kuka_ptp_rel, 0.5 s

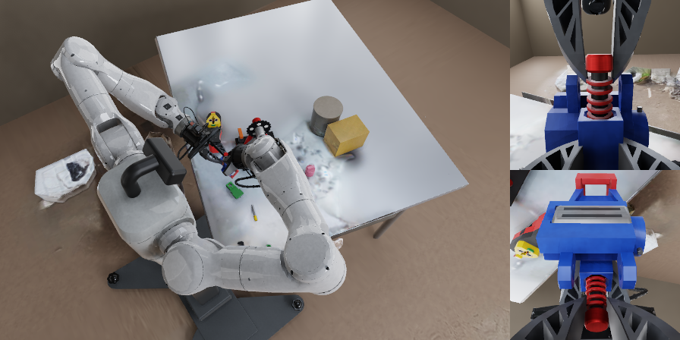R joints 35 -49 -29 -122 -98 -21 -34, 268 80 292, -13 68 -72, -96 -27 -8, 15. L joints -86 -23 128 -133 -65 -37 -25, 265 106 235, 27 -94 -23, -96 -26 -7, 25. Camera -6 -449 1199, 30 41 -86, 81 -59 0

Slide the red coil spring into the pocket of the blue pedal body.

R: PTP_REL {A1 -0.82, A2 -0.43, A3 -0.38, A4 -0.07, A5 -0.44, A6 0.48, A7 0.90}
R: GRIP(0.0)
L: GRIP(0.0)
